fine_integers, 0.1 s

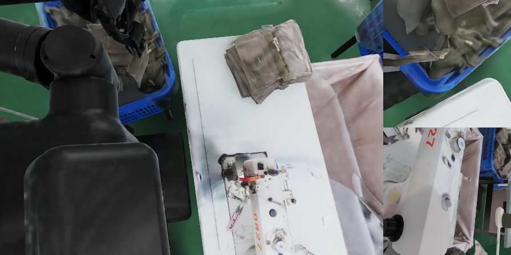R 260 -328 215, 80 21 -57, 27 -96 1, 107. L 26 428 207, 0 0 -100, 88 -48 0, 9. Camera 161 40 834, 2 18 -98, 99 -11 0
26001,-32800,21475,-26561,-3716,-14005,10660,2633,42811,20652,26991,15968,5,929

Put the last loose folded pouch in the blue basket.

26001,-32800,21475,-26561,-3716,-14005,10660,-2683,46490,19109,26230,17288,-105,0
